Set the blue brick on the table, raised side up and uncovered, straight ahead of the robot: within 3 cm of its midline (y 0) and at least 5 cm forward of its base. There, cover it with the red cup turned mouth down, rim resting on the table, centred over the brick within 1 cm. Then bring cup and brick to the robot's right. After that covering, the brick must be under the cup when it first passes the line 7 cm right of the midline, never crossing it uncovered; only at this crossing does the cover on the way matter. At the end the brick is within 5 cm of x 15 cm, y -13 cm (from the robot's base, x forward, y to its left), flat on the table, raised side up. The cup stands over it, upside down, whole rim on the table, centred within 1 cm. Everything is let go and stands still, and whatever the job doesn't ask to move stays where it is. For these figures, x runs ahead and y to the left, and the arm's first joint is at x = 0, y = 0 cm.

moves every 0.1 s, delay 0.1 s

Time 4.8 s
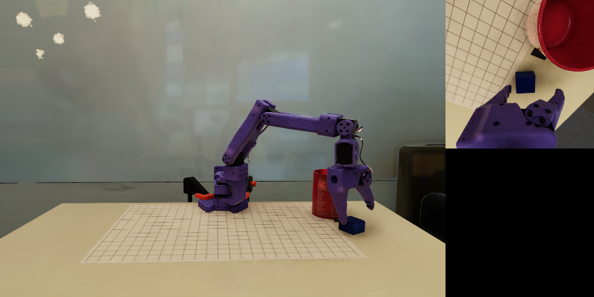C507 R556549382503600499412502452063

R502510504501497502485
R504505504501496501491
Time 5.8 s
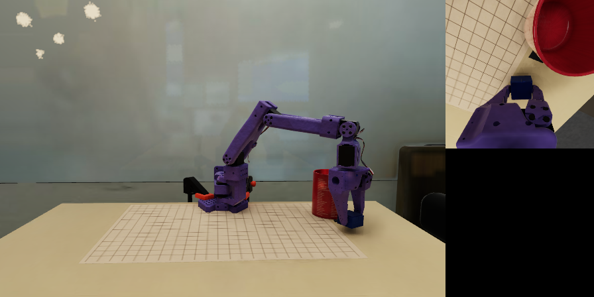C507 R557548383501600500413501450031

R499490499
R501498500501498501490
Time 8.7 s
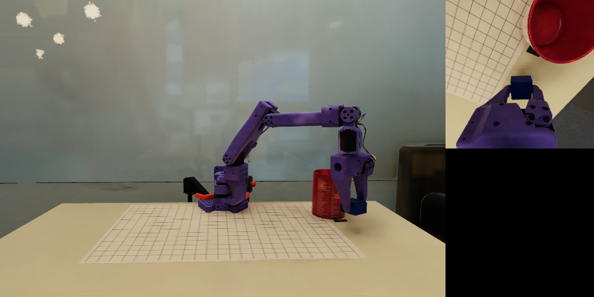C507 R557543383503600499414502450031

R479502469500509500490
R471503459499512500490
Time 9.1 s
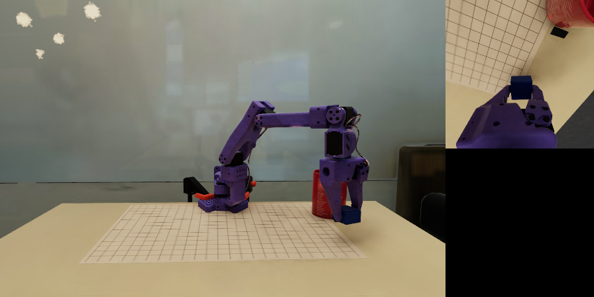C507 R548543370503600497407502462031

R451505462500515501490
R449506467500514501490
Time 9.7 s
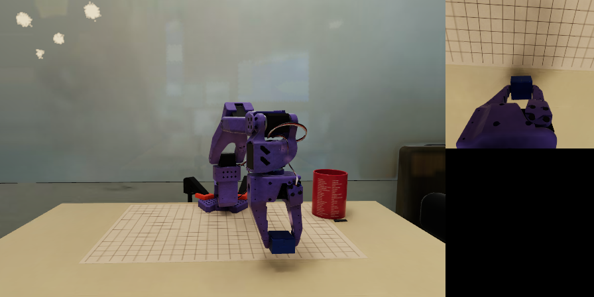C507 R517545350500600495400500494031

R446510496502512501490
R453514502504510501490
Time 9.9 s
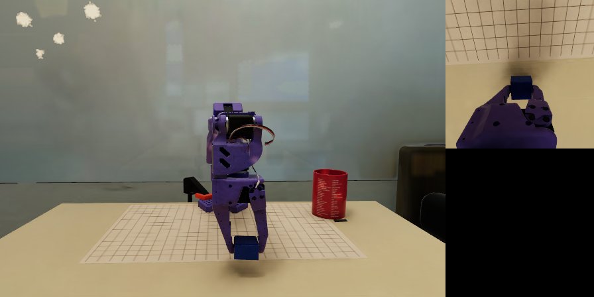C507 R505546348499600494400500504031

R470516503503506500490
R483516503502504500490
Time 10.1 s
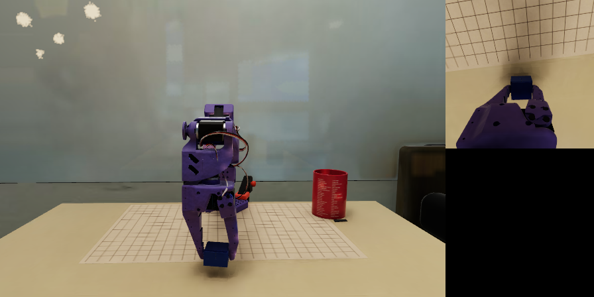C507 R497548347499600495401499512031

R494513503
R496510503
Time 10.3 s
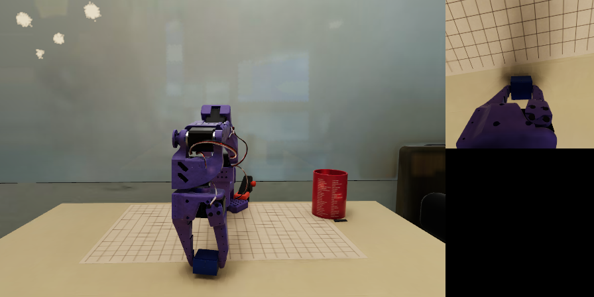C507 R495550347498600495401499514031

R500504501501498500521
R502499499501497500521
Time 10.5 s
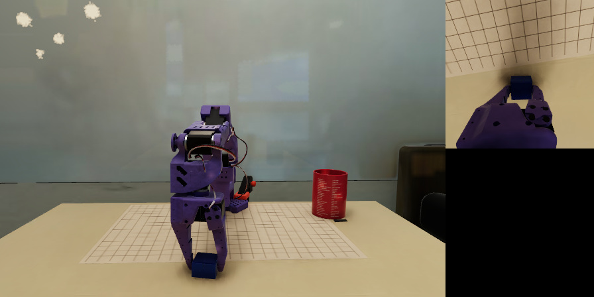C507 R494551347498600495401499514031

R501500499501497500518
R500502501502498500505
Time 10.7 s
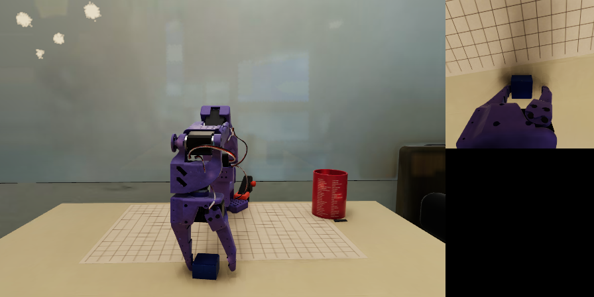C507 R494551347498600494401499514047

R499503503
R499503503
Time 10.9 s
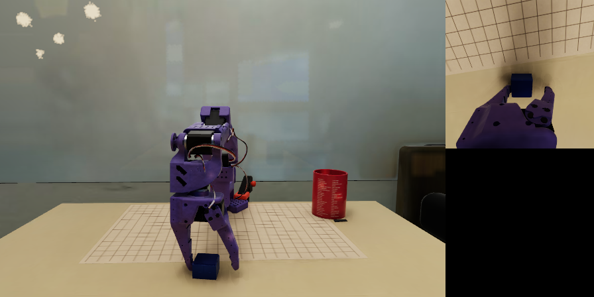C507 R494551347498600494401499514050

R499503503
R499503503
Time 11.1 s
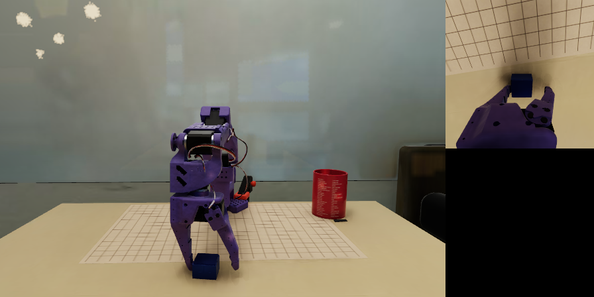C507 R494551347498600494401499514050

R499503503
R499503503
R499502502
R499502502
R499503503
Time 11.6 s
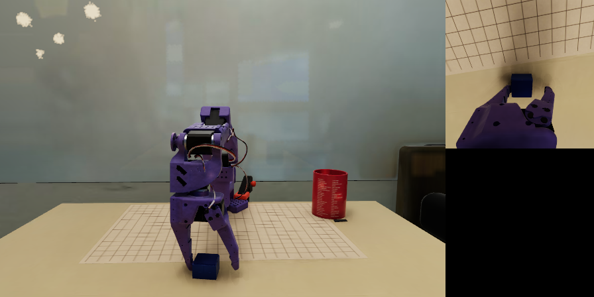C507 R494551347498600494401499514050

R499503503
R499503503
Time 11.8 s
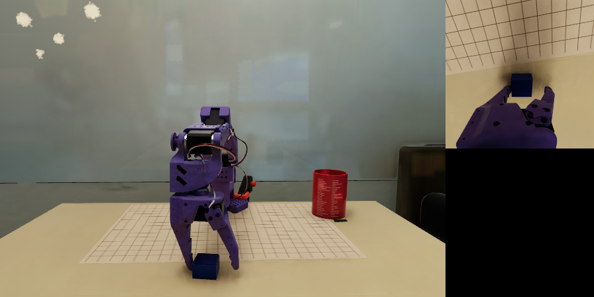C507 R494551347498600494401499514050

R499503502
R499503503
R499503503
R499503503
R499503503
R499503503
R499503502
R499503502
R499503503
R498503503
R499503503
R499503503
R496499503501500500500
R493494502500502500500
R501487504499498500510
R509481505498495500510
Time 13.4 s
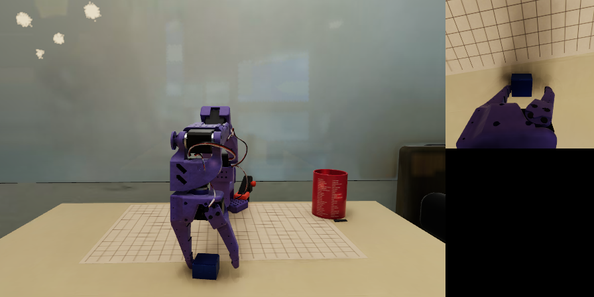C507 R494549347498600493401499514051

R527477504491487501516
R544478503486479500510
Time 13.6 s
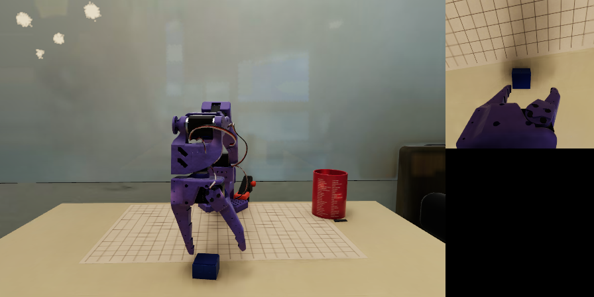C507 R496545347498599489401499511059

R557479510483473499516
R561484519484471498511
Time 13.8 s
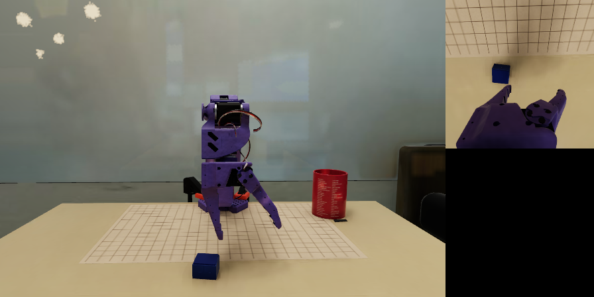C507 R507540348501598478400500495068

R562487528485469496516
R559487533485468494511
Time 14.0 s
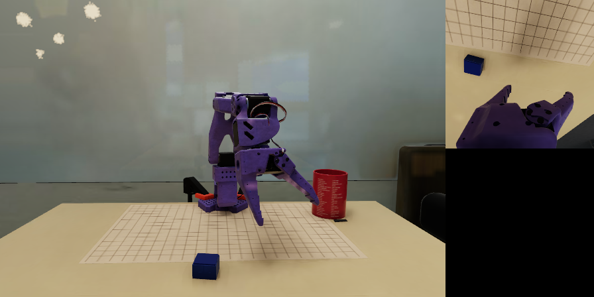C507 R520536353509594468403500474077

R554488541485468493517
R550488547486468491512
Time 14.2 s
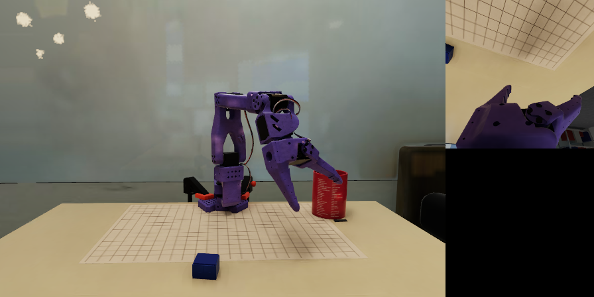C507 R533534360522589461412501453086

R543489553487467489512
R538490557488467488507
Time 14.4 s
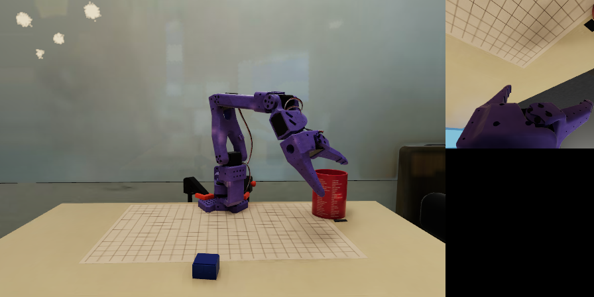C507 R544531370538583459425502434095

R529492559490468487505
R521493560491469486500
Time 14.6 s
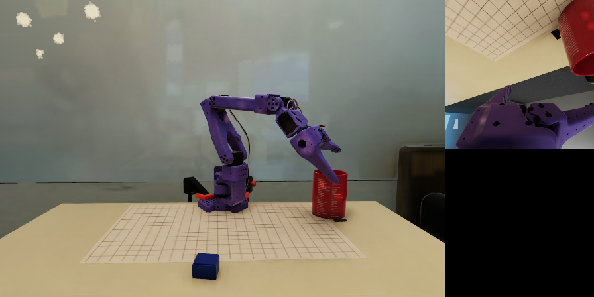C507 R551529382555575464443502418100

R512495544494477489500
R505498529496485493500
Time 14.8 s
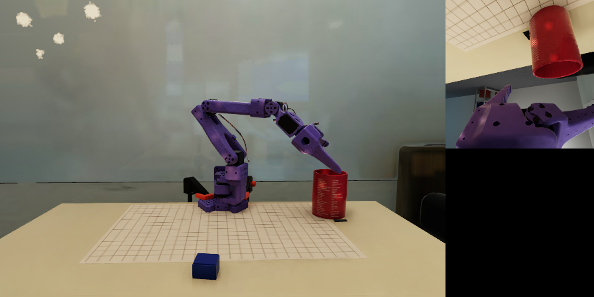C507 R555527394569567473461503408101

R501500512498493498500
R499502501499499502500
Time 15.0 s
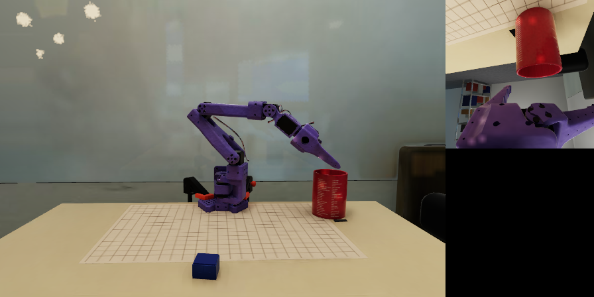C507 R556526399574564478469503405101

R499502498
R499503498
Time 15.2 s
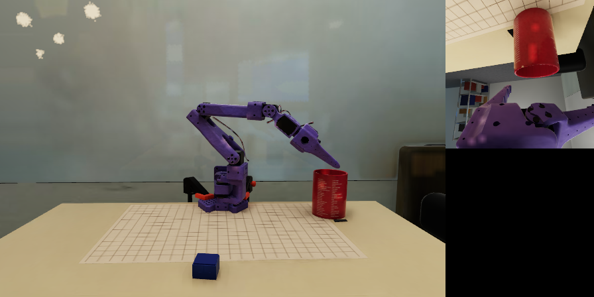C507 R556526399574564478469503405101

R499503499
R499503499
R499503499
R499503499
R499503499
R499503499
R499503499
R499503499
R499503500
hold
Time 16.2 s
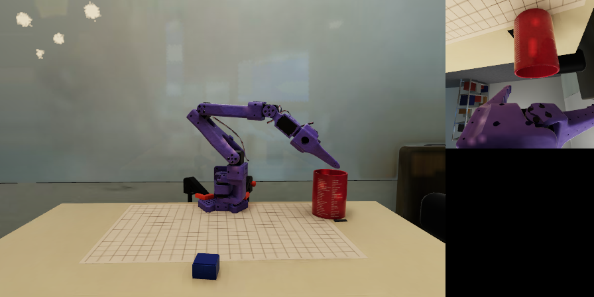C507 R556526399574564478470502405101

hold
R500508499
R500515499
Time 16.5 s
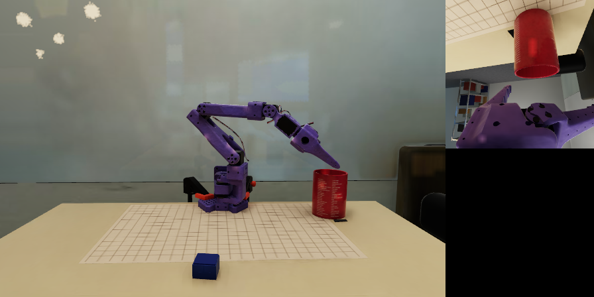C507 R557527399574564478470502405101

R500521503500498502500
R501524506500497501500
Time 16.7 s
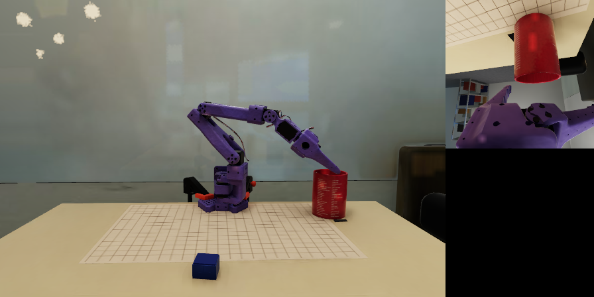C507 R557530399574564478470502405101

R501520507500497501494
R501514509500496501494
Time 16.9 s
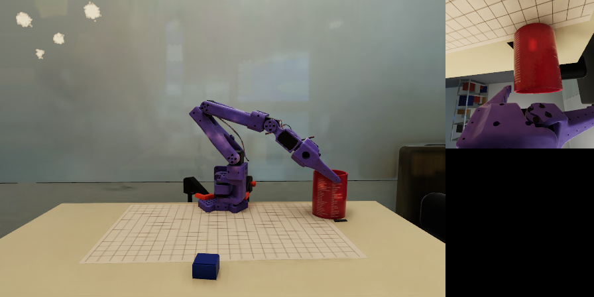C507 R557534400574564479471502404100

R501507507500496500488
R501503506500497501492
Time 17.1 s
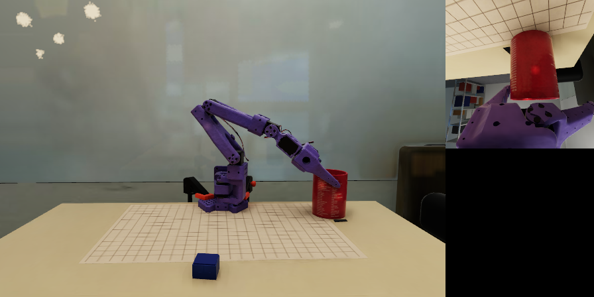C507 R557536401574564481474502404095

R501499502500499500460
R500498499500501499460
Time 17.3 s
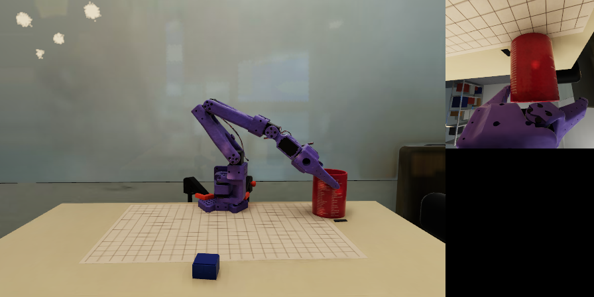C507 R557537402574564482475502403085

R500498499500501499460
R500498499500500499460
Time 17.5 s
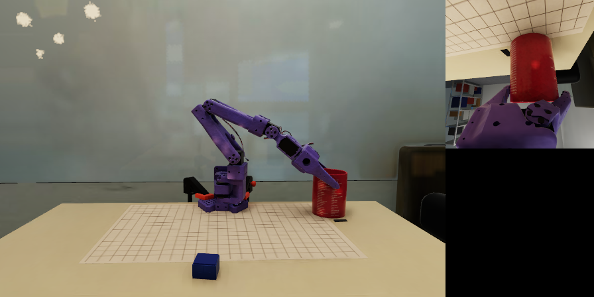C507 R558537402574565482475502403072

R501496495500502501460
R502493490500504501460
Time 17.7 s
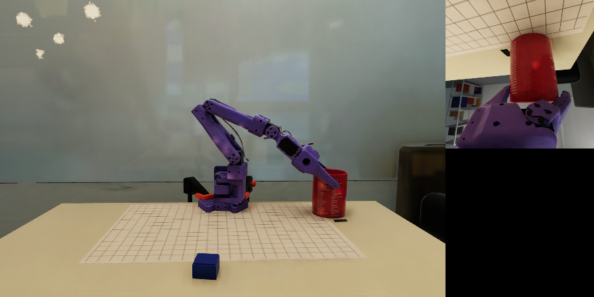C507 R557537402574565482475502403072

R508491476500510499490
R513490463499515497490
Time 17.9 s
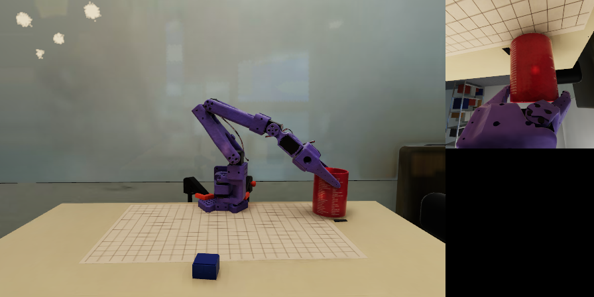C507 R558536400573566480472502404072

R510495453499518498490
R507497449499519498490
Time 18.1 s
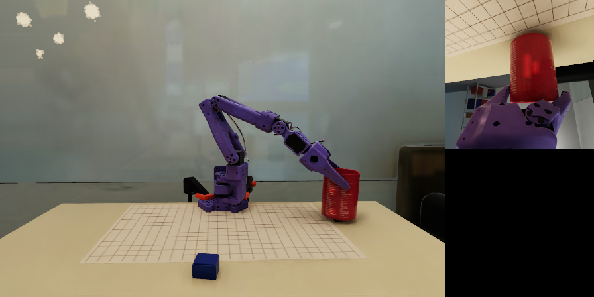C507 R560535391570566472461502408072

R503502456500516499490
R501504464500513498490
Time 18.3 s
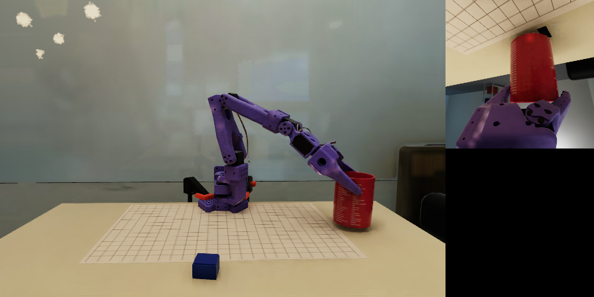C507 R561535382566566463450501414072

R499506478500508499490
R499505488499504499490
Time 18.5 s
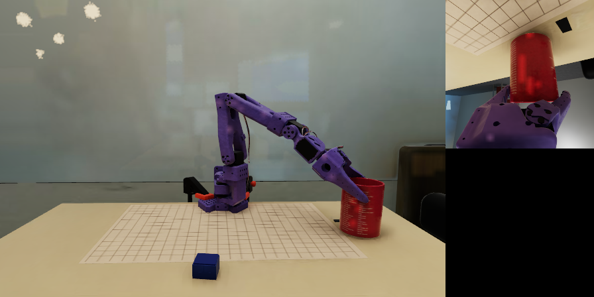C507 R561537376563566458444501417072

R501502497500501499526
R500502501500500501526
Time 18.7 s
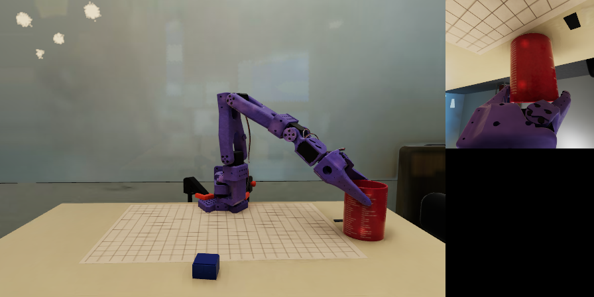C507 R561537374563564457442501418073

R499502502500499501523
R500500501500500500507
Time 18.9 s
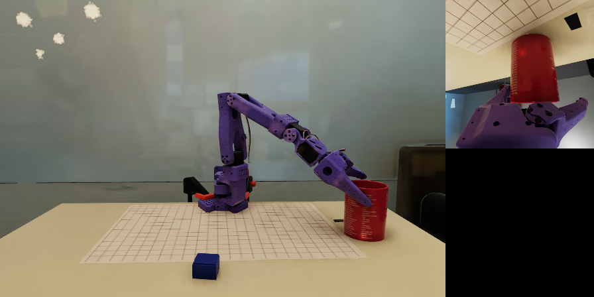C507 R561537374563565457442501418093

R498503497498502496500
R497506495495503492500
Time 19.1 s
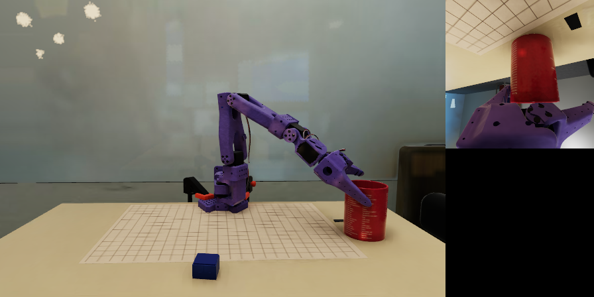C507 R562537374564563456442501418096

R497509496490502488500
R498509496487501484500
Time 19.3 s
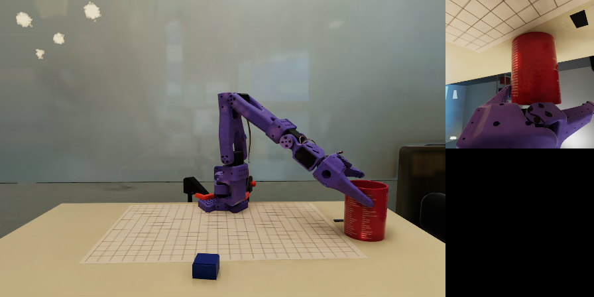C507 R562537373569554452442501419096

R498510498487501483500
R499510498487501483500
